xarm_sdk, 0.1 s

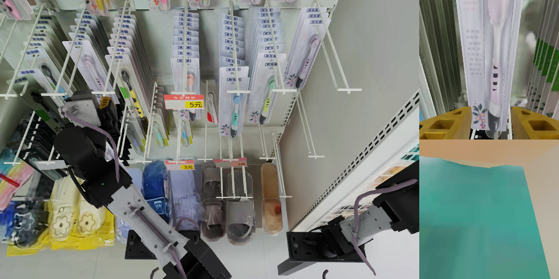R 270 -508 789, 83 -1 -56, -3 -100 -2, 94. L 268 365 812, 99 13 -2, 13 -99 2, 30. Camera -151 80 1371, 49 2 -87, 1 -100 -2
right.set_servo_cartesian([269.8, -508.2, 789.0, -178.1, -55.7, -3.0])
right.set_gripper_position(849)
left.set_servo_cartesian([268.4, 364.7, 811.8, 139.3, -88.5, 48.2])
left.set_gripper_position(275)

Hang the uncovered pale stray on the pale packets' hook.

right.set_servo_cartesian([269.9, -508.1, 789.1, -178.2, -55.7, -2.9])
right.set_gripper_position(850)
left.set_servo_cartesian([288.2, 367.1, 811.0, 179.7, -89.1, 7.5])
left.set_gripper_position(278)
